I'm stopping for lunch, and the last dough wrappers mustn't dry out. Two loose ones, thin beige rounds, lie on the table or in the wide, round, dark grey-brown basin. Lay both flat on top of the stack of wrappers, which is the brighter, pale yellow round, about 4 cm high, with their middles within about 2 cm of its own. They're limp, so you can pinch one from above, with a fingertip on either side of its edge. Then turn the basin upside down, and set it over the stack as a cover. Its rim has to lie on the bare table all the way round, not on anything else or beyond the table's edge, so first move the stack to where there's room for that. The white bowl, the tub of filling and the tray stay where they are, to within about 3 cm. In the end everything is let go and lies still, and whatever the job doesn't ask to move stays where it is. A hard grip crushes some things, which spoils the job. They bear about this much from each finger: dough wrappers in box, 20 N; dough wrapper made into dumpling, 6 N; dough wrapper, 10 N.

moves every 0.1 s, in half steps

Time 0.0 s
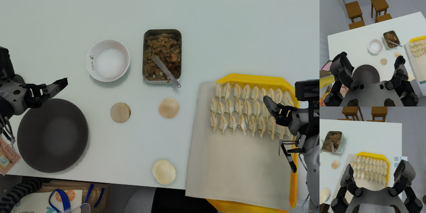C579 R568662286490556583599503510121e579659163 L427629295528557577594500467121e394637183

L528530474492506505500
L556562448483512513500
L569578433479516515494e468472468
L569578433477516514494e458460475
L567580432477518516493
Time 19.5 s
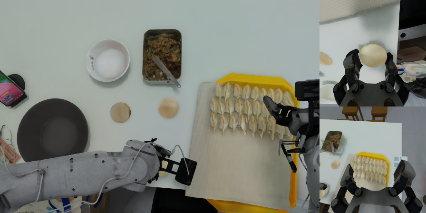C579 R568662286490556583599503510121e579659163 L484710239514599496470500405068e404619226

L500500500500500500491
L500500500500500500491
L500500500500500500491
L500500500500500500495
L500500500500500500495
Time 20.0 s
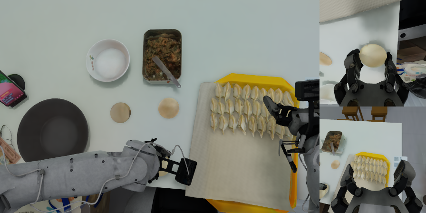C579 R568662286490556583599503510121e579659163 L484710239514599496470500405065e404619226

L500500500500500500495
L500500500500500500506
hold
hold
L491480513500498500500
L480458529500494500500
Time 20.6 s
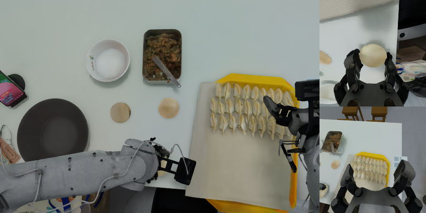C579 R568662286490556583599503510121e579659163 L483708240513599495471499404065e403618226

L473458548502486500500
L468468556502480500500
L462486561500476500500
L459496567502472500500
L473498544502480500500
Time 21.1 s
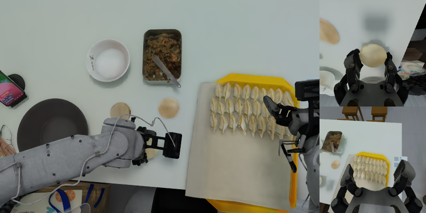C579 R568662286490556583599503510121e579659163 L474704253514599498489500401065e398613225

L477506537502484500500
L475516542500482500500
L471532542500486500500
L478542533500492500500e509522493
L489528513498496500526e506520494
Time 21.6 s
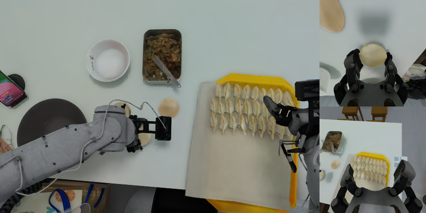C579 R568662286490556583599503510121e579659163 L468710262513599500500500400069e398615224

L500510502498498498526
L504500500500500498517
hold
hold
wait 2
L500480500
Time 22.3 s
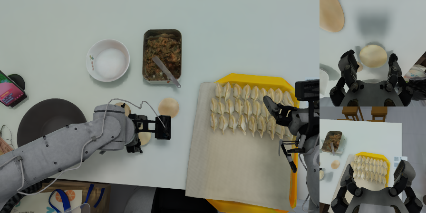C579 R568662286490556583599503510121e579659163 L468710262514599500500500400090e398615224

L500460500
L500436506
L500424506
L501450508
L500482506
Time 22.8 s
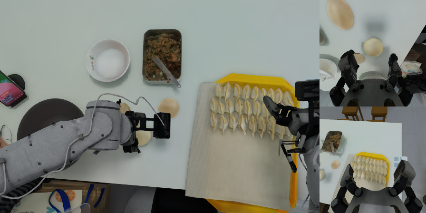C579 R568662286490556583599503510121e579659163 L469698262515599500500500400090e395611224

hold
hold
hold
L462502525500498506460
L424506549499498510460
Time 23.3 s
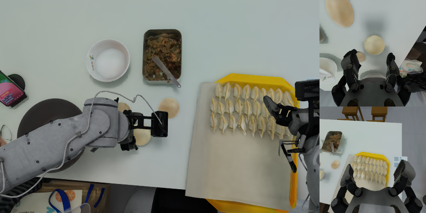C579 R568662286490556583599503510121e579659163 L467698263514599499500500400078e395610224

L416512556501498508460
L431518547502498506469
L452516531500498504481
L466512522500498504492
L483506513
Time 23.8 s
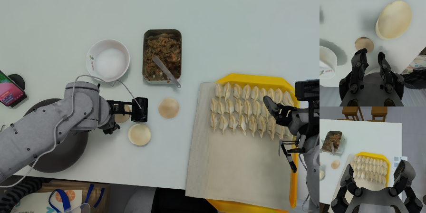C579 R568662286490556583599503510121e579659163 L450701274508600500501500400029e393609223

L494502506
hold
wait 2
L502522500
L502542502500502498500
L502556496
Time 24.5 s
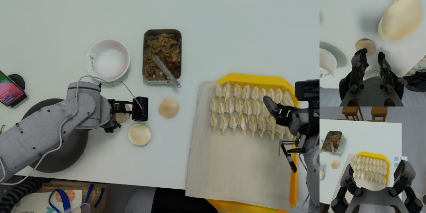C579 R568662286490556583599503510121e579659163 L451706275509600501500501400029e395610224

L500556496
L502534494498500498480
L500512494500500500480
L498502498500500500488
hold
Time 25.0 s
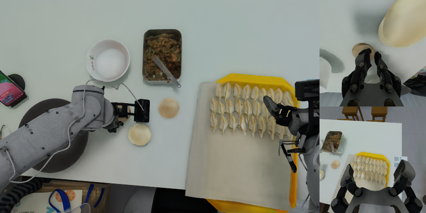C579 R568662286490556583599503510121e579659163 L451712275509600501500501400009e396613224

L498502498
L498502498
hold
L498476500
L500450500
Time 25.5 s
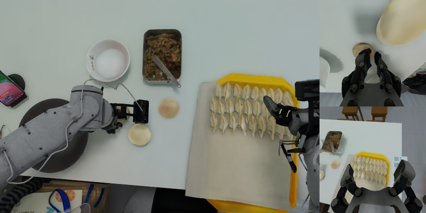C579 R568662286490556583599503510121e579659163 L450709274509600499500499400009e395612223

L504422504
L508408503
L508400505
L508398505
L506438506
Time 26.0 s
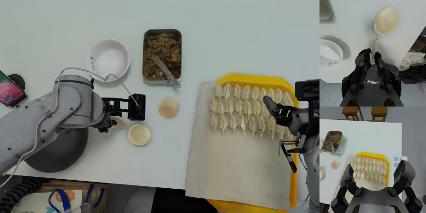C579 R568662286490556583599503510121e579659163 L452688273509600499500499400009e390603223

L504478506
hold
hold
hold
hold
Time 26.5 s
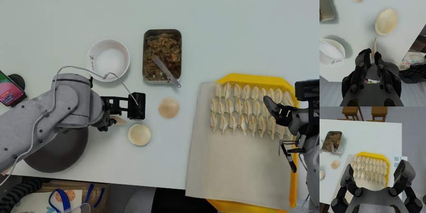C579 R568662286490556583599503510121e579659163 L452686274510600500500500400009e390602223

hold
hold
hold
hold
hold
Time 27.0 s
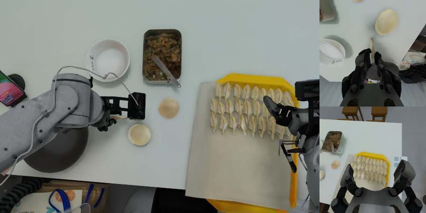C579 R568662286490556583599503510121e579659163 L452686274510600500500500400009e390602223

hold
L522496498500484500500
L544492495500468502500
L557492492500468500500
L555496490500470500500
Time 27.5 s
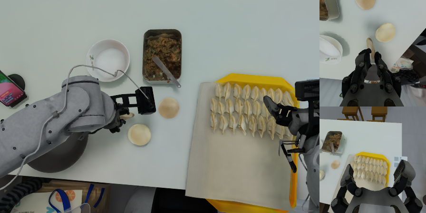C579 R568662286490556583599503510121e579659163 L459685273508600502522500402009e393604225

L544506477500478500500
L539516463500486498500e509500509
L527528454500494500500e504500504
L521536451
L519544453
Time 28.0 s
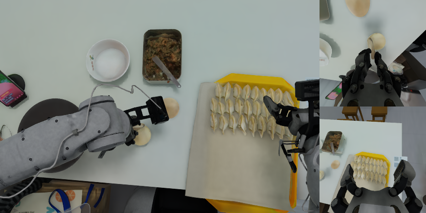C579 R568662286490556583599503510121e579659163 L467691264507600504532501405009e395606227

L515552455
L512554465
L510550473
L505536482
L503524490
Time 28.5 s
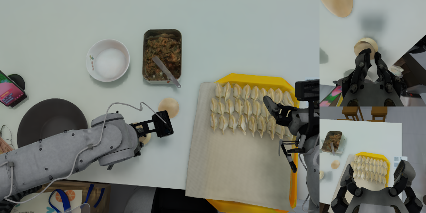C579 R568662286490556583599503510121e579659163 L469701257508600503531501405009e397611226

L502516496
L502508498498498500520
L502502500498498500520
L502474500500500500513
L502448500e488470503
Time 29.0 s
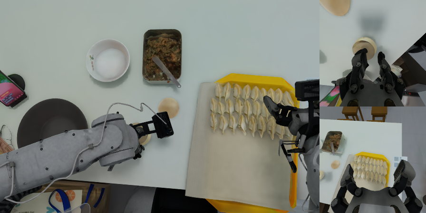C579 R568662286490556583599503510121e579659163 L469700256507600502532499405028e397611226

L504460506e492476503
L500486506
hold
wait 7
L536506531500490498500
L572512559500478498500
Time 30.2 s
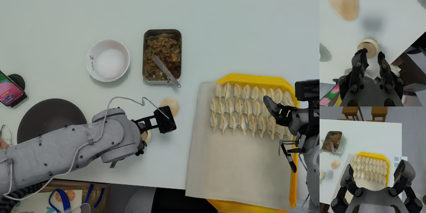C579 R568662286490556583599503510121e579659163 L473697261508600503536500407028e400609229

L591514573500474498500
L589516574500476500500
L575516567500480500500
L564516557500484498500
L545512541502488498500
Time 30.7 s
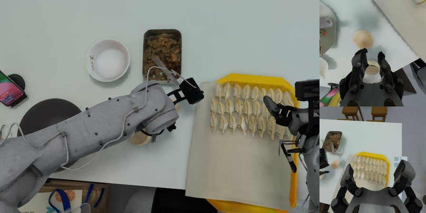C579 R568662286490556583599503510121e579659163 L492701276508600504552500414028e421615238

L534508530502492500500
L517504517e523492512
L505500508e507490509
L498500506
hold
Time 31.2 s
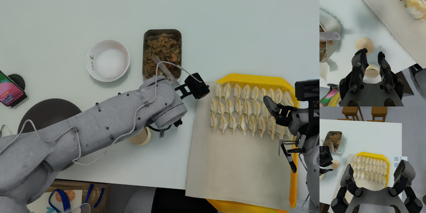C579 R568662286490556583599503510121e579659163 L496702279508600505554500416028e426615240

hold
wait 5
L500518500
L500538500
L498552496
L498552496
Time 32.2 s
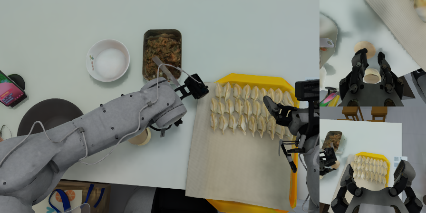C579 R568662286490556583599503510121e579659163 L496709280508600506554500416028e427617239

L498532496498500500481
L498512496498500500481
L500502498500500500488
hold
hold
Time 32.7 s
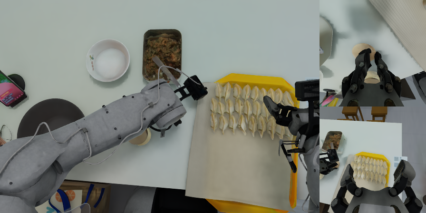C579 R568662286490556583599503510121e579659163 L495712280508600505554500416009e428618239

hold
hold
L498480498
L494458498
L488438499
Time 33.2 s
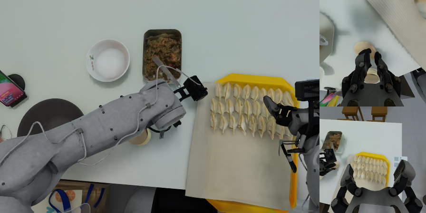C579 R568662286490556583599503510121e579659163 L495707278508600505554500416009e426617239

L484430497
L480422493
L477418490
L486448497
L496482502
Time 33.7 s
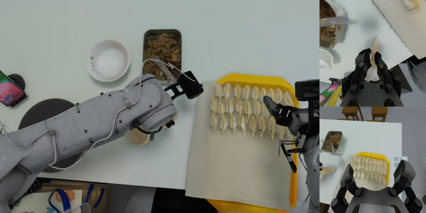C579 R568662286490556583599503510121e579659163 L491691277508600505554500416009e417610239

hold
hold
hold
hold
hold
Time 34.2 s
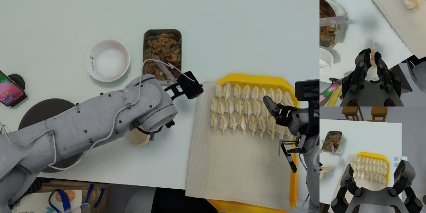C579 R568662286490556583599503510121e579659163 L491691277508600505554500416009e417610239

hold
hold
hold
hold
hold
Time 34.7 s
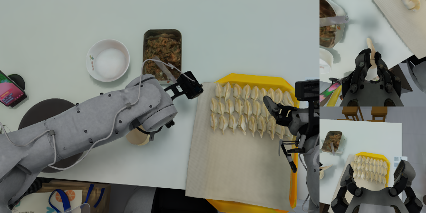C579 R568662286490556583599503510121e579659163 L491691277508600505554500416009e416610239

L478472498500504500500
L456442495500506500500
L444446498500514500500
L442466496500522498500
L436490492500528500500e447460482
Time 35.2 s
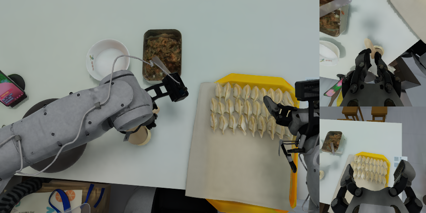C579 R568662286490556583599503510121e579659163 L478682275508600503543499410009e406604236

L434502491502532500500e451460481
L441510486502530502500
L451514479500524502500
L474520466500516500500
L487526459500508500500
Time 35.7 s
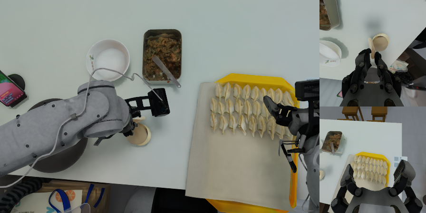C579 R568662286490556583599503510121e579659163 L467685271508600503523501403009e397599231

L501534450
L507538450
L511546455
L509550461
L508552468
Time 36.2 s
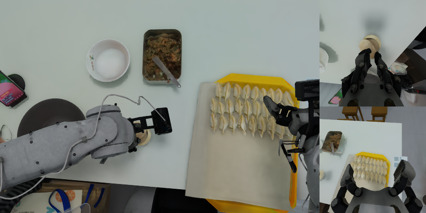C579 R568662286490556583599503510121e579659163 L468696260508600502522501402009e396603228

L506548474
L503532484
L503518492
L502514498
L502508498500502500520
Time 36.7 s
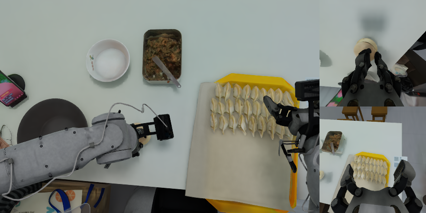C579 R568662286490556583599503510121e579659163 L469701257508600502522500402012e397606228

L500502498498500500520
L502474500500500498513
L502448502
L504460504
L504486504
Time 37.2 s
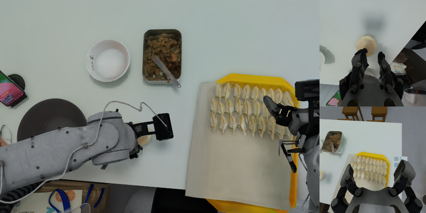C579 R568662286490556583599503510121e579659163 L469695257509600502522500402028e395603227

hold
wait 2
L467492486508496505500
L436484471515492509500
L421486456519492511500
L421488452521492512500
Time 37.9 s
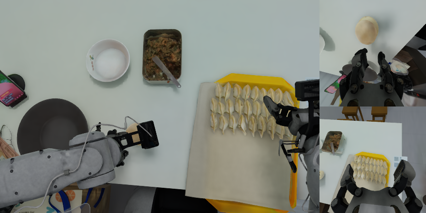C579 R568662286490556583599503510121e579659163 L456692252502599516527515405028e387600219

L417496448523490514500
L415500448525488514500
L412504442525488514506
L410506440525486516506
L408508437525486516507
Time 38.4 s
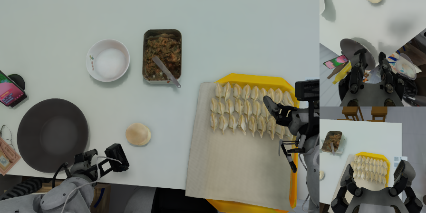C579 R568662286490556583599503510121e579659163 L433691243485590542533544417034e376595202

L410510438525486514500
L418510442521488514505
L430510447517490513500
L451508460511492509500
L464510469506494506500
